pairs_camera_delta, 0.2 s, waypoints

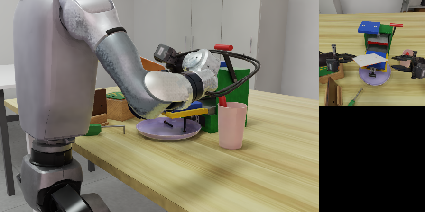R 16 -99 807, -45 -8 89, -45 88 -15, 28. L -62 -123 952, 80 33 -50, 45 -88 13, 3. Camera 291, 0 -97 -22

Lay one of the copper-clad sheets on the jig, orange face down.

R: position x=+3 y=-6 z=+1 rotation rx=+0.7 ry=+0.6 rz=+0.3 grip=+1 | L: position x=+0 y=-1 z=-1 rotation rx=+0.1 ry=+0.5 rz=+0.4 grip=-3
